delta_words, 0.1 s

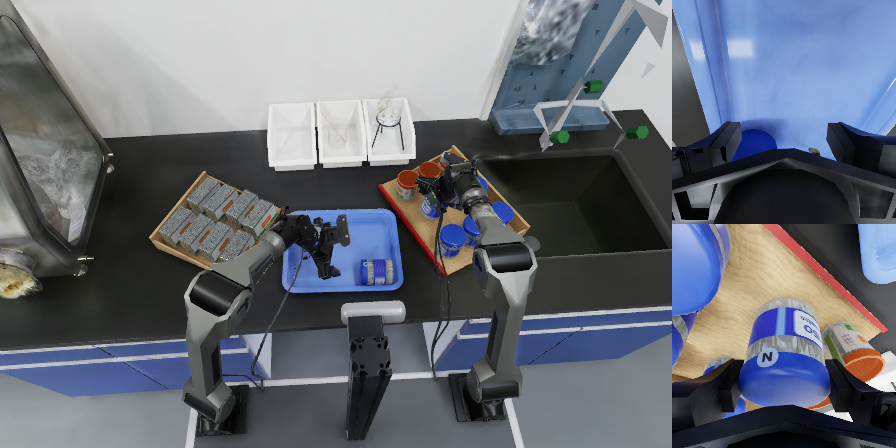R 282 916 694, 2 91 41, -90 -16 40, 70. L -19 948 527, 38 91 17, -14 -13 98, 84. Camera 1032, -1 83 55, 100 1 0

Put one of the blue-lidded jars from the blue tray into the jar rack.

R right 28 up 12 away 16 tipaway 3 ccw 4 tipright 8 close 17 L right 27 up 2 near 22 tipnear 10 cw 4 tipright 2 open 1
